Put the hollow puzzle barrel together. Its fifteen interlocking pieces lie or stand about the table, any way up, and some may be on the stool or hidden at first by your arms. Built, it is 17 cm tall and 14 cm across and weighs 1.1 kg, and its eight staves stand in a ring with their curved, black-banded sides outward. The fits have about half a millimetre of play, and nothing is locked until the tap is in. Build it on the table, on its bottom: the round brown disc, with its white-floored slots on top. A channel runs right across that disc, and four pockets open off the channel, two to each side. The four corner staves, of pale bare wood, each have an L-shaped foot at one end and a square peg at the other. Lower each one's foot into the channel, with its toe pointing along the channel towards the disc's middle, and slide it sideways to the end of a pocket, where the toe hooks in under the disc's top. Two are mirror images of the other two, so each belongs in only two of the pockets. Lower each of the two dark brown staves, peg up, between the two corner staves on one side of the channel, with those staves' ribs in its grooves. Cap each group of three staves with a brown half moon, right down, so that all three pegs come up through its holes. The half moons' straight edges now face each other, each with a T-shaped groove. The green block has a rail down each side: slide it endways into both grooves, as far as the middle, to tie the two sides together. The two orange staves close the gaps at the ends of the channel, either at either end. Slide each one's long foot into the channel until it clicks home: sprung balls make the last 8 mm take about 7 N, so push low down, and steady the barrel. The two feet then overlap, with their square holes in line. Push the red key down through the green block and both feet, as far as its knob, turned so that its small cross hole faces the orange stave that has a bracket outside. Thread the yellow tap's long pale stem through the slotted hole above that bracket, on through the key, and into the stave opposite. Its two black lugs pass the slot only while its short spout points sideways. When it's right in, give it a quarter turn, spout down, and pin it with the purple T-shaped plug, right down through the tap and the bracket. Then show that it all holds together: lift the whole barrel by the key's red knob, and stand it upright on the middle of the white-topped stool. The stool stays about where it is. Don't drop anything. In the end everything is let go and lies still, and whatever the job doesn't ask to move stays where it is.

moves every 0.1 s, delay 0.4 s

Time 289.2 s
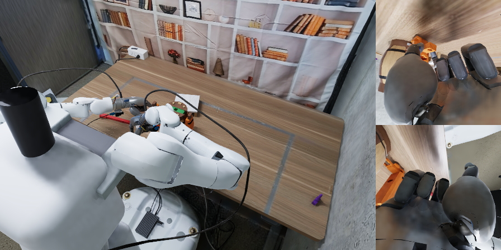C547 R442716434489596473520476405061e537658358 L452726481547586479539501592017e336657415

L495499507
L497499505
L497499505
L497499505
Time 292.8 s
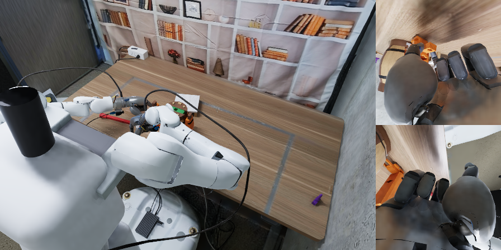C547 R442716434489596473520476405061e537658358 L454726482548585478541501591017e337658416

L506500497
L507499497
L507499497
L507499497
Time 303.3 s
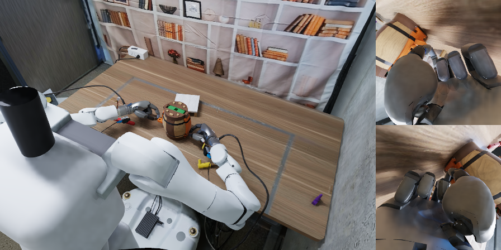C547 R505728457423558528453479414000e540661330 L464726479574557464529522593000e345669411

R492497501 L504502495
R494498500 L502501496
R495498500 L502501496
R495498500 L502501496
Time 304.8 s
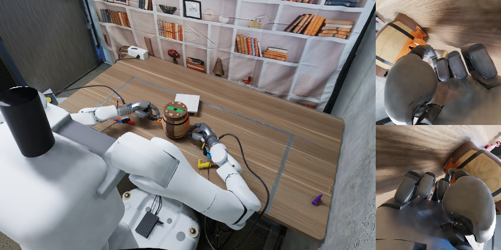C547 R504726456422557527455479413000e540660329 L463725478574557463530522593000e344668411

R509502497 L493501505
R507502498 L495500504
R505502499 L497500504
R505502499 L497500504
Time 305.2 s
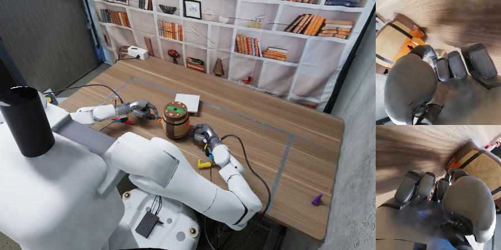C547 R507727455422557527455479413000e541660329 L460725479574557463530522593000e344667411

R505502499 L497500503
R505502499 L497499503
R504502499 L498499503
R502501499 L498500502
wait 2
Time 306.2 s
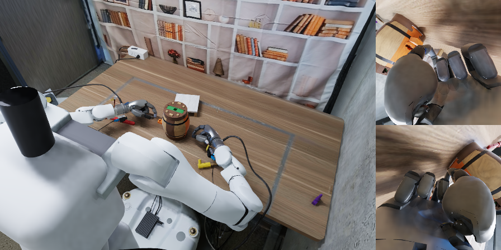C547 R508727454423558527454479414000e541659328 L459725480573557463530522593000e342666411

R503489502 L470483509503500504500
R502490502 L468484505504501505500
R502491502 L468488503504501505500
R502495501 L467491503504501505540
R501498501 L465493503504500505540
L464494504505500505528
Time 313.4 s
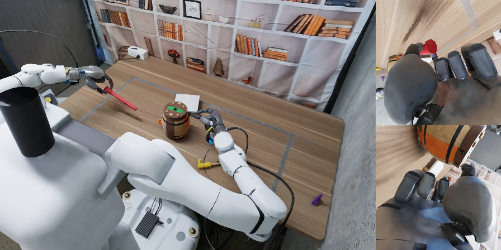C547 R513690456417533544445453431047e550641316 L400696507528596506554479582020e322637412

R493458517497497511500 L537461497515513503490
R493460520497496510500e500512519 L537462496515512504490
R496465523497495508500e499516524 L536467493515513505490
R501469524498496507500 L535468492515513506490e512504516
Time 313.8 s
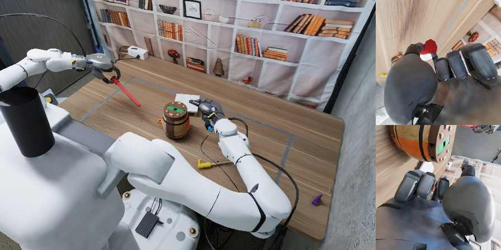C547 R509675460411519541456438434047e551639318 L412683508521596521570471566020e325635417

R503480516500498503500 L533470492514512505490e514508516
R503491507 L535467492513511503490
L524475495510508502490
R501502500 L523479494510508504490e512503514
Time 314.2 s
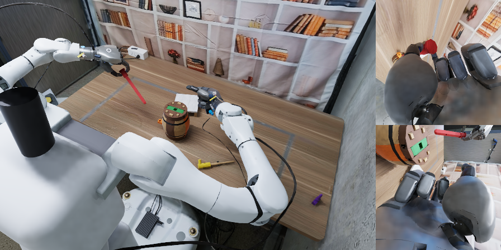C547 R506662467406510534470430436047e551641325 L425671506517592536582466546020e327634422

L526478492511510505490e516504517
L526477491509509502490
L524477492510508502490
L526479490511509504490
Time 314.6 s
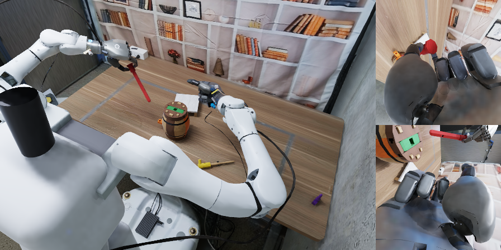C547 R507660469406509533470430435047e552642328 L434663504518587546588465532020e331635427

L524482489509509504490
L525481488510508504490
L528481486511509504490
Re498505500 L526483485509509503490
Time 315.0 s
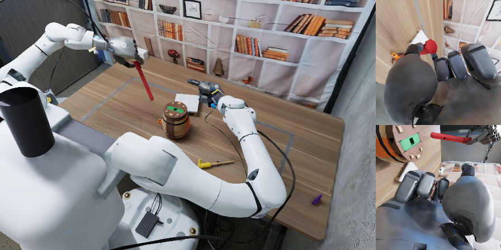C547 R507660469406509533470430435047e552642328 L445655500520580556593467514020e337636433

Re498505500 L525485484509508503490
L527485482510509504490
L528486480510509504490
L527487479510508503490
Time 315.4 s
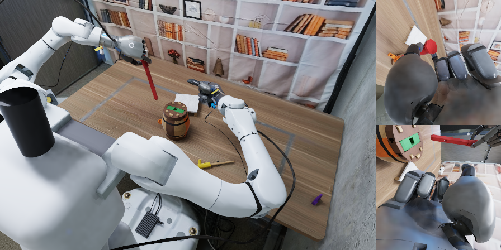C547 R507660469406509533470430435047e551642328 L455649495522574564596472500020e343634439

L528489476510509503490
L529491474509509504490
L518493483506505502490e510490509
L518494482506505502490e509490508
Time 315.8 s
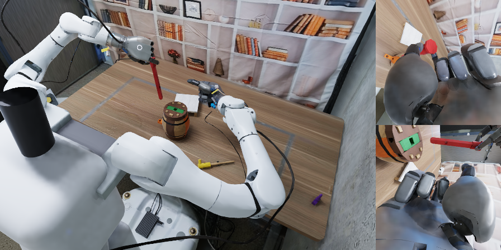C547 R507660469406509533470430435047e551643328 L465645489525566571597478486020e350633445

L520496479507506503490
L526495473508508503490
L517496481506505502490
L514498483504504502490
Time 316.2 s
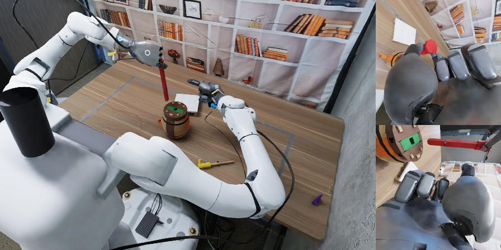C547 R507660469406509534470430435047e551643328 L474643481528560575596484476020e356632449

L514499484504504502490
L515499482504505502490e511493506
L511500486504503502490e508492505
L508499490503502501490
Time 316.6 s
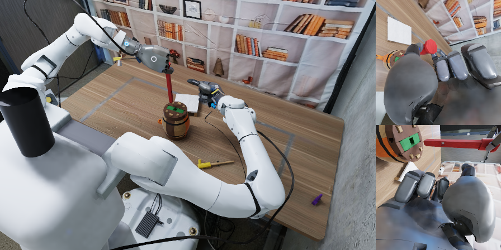C547 R507660469406509533470430435047e551643328 L481642474531555577594490469020e362630452

L506502493
L504505496
L502507497
L502508496500501500490
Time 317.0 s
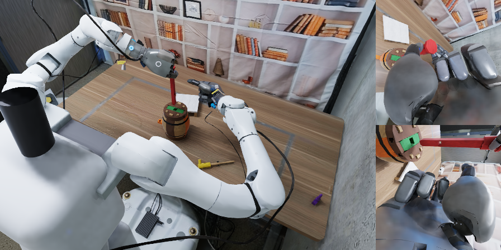C547 R507660469406509533470430435047e551643328 L486642468534552578593494464020e366629454

L502508496
L502508495501501501490
L501505497e498498500
L500502498e497496500
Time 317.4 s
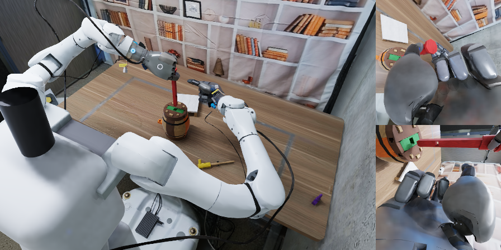C547 R507660469406509533470430435047e551643328 L488644467534551579593494463020e367630454

hold
hold
hold
hold
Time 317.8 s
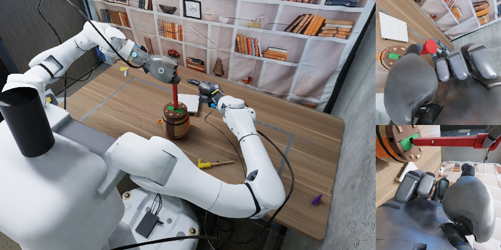C547 R507660469406509533470430435047e551643328 L488646465535551579592495462020e367631454

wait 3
L499503499501501500490
L498505497502502501490
L498506497
L499506499
L499506500
L499506499
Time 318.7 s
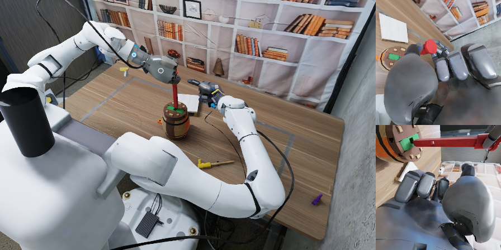C547 R507660469406509533470430435047e551643328 L488646465536550579592496461020e366630454

L500506500
L500507500
L499508499
L499509499e496501498
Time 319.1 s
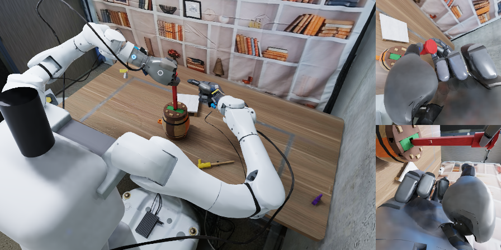C547 R507660469406509533470430435047e551643328 L488648465536550579592497461020e366631454

L500508500
L500506500
L500503499
hold
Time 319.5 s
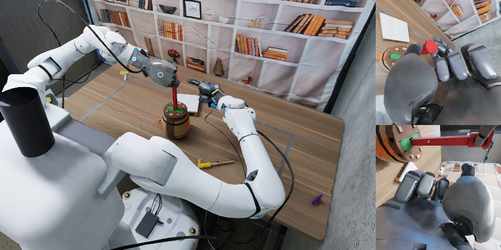C547 R507660469406509533470430435047e551643328 L488650465536549579592497460020e366632453

hold
hold
hold
hold
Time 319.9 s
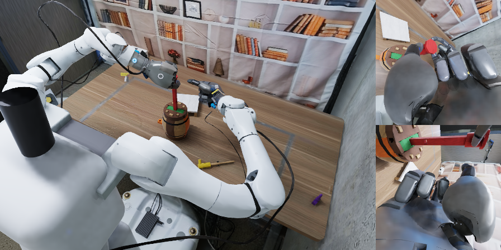C547 R507660469406509533470430435047e551643328 L488651465536550579592497460020e365633453

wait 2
L499505500
L499510500501500500490
L499514500
L500516499
L500517499
L499517499
L499516499
L500514499
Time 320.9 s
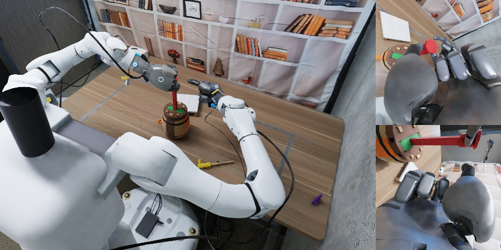C547 R507660469406509533470430435047e551643328 L488656465536548580592497461020e364635451

L500511499
L500506499
L500505499
L500507500
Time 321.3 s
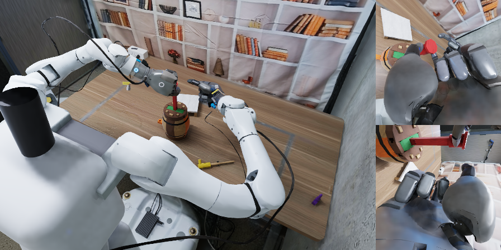C547 R507660469406509533470430435047e551643328 L488662465536549580592497461020e363638450

L500508499
L499508499
L500506499
L500503500
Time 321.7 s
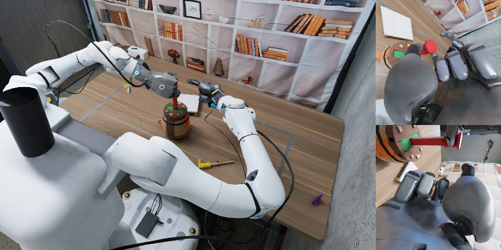C547 R507660469406509533470430435047e551643328 L488664465536549580592497461020e362639449

hold
hold
hold
L500507500
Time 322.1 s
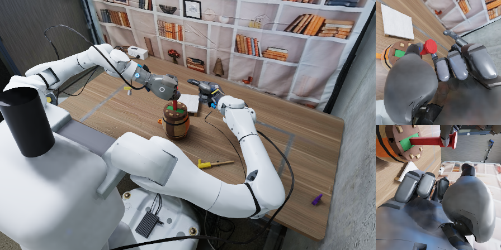C547 R507660469406509533470430435047e551643328 L488666465536549580592497461020e361640448

L500513500
L499518499
L499519499
L499519499
L499518499500500500490
L499512499
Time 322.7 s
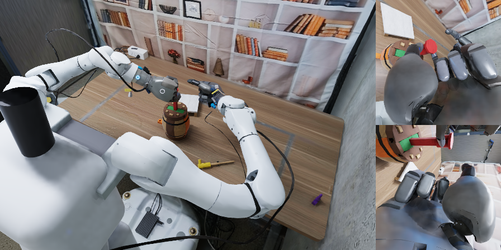C547 R507660469406509533470430435047e551643328 L488670465536549580592497460020e361642447

L498511499
L499509499
L499510499
L500508499
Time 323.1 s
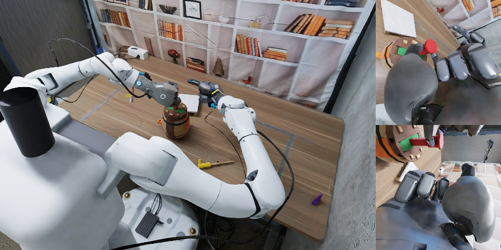C547 R507660469406509533470430435047e551643328 L488676465536548580592497460020e359644445

L500508500
L500508500
L500509500
L500507500
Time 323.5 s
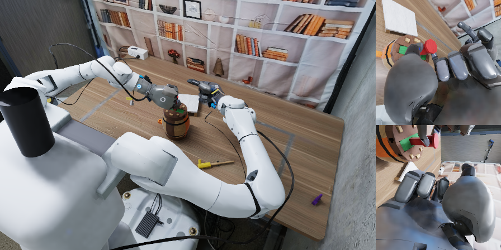C547 R507660469406509533470430435047e551643328 L488679465536548580592497460020e359646444

L500504500
hold
hold
hold
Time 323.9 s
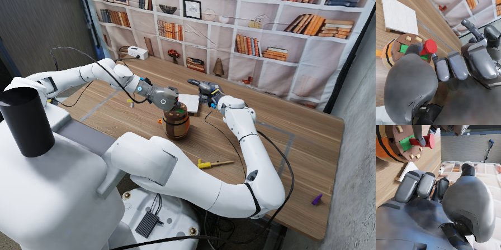C547 R507660469406509533470430435047e551643328 L488682465536548580592497460020e358647444

L499501500
L499502500501500501490
L499503500
L500503500
L501503500
L501503499
L500504499
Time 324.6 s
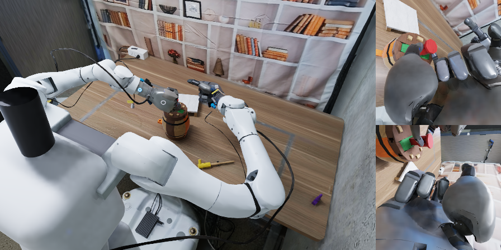C547 R507660469406509533470430435047e551643328 L488683465535548580592498461020e358647443

L500504499
L500504499
L500505500
L500503500
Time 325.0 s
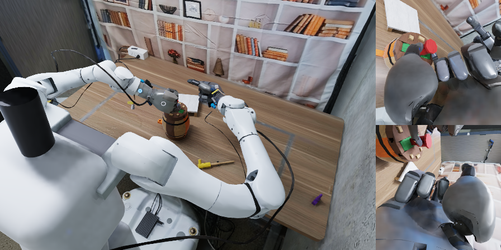C547 R507660469406509533470430435047e551643328 L488684465535548580592498460020e358647443

hold
hold
hold
L500502500
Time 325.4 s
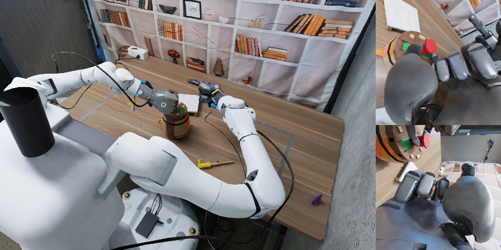C547 R507660469406509533470430435047e551643328 L488686465536548580592498460020e358648443

L500504500
L500506500
L500506500
L500505500
L500505500
L500503500
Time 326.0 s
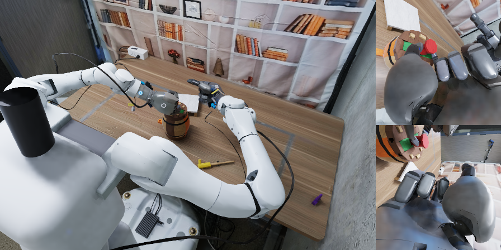C547 R507660469406509533470430435047e551643328 L488687465536548580592498460020e358648442

hold
hold
hold
L500500500500500500520
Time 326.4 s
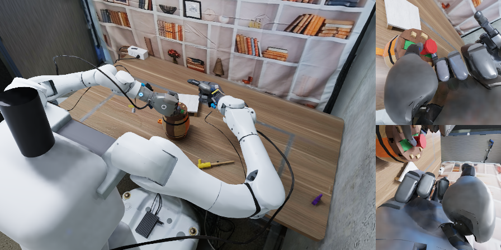C547 R507660469406509533470430435047e551643328 L488689465536548580592498460020e358649442

L500500500500500500520
L500500500500500500516
hold
hold
hold
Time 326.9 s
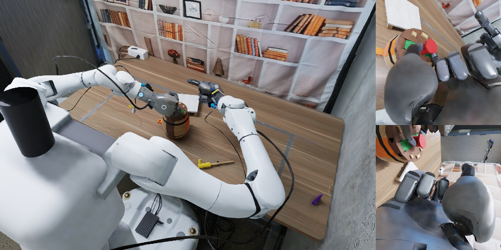C547 R507660469406509533470430435047e551643328 L488689465536548580592498460032e358649442

hold
R503506495501498497484 L496496493
R506511490503495493484 L493492486
R510518484504493490495 L493490483
R511522481505491488500 L493490485
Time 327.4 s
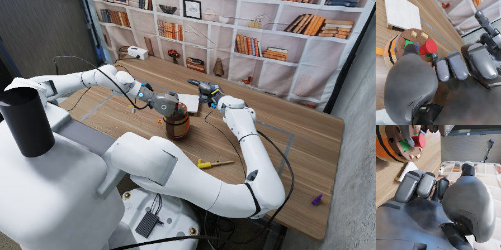C547 R507660469406509533470430435047e551642328 L488689465536548580592498460034e357649442

R512526478505490487500 L496494492
R513527478505490486500 L498498498
R514527478505490486500
R513526477505490487500e496506493
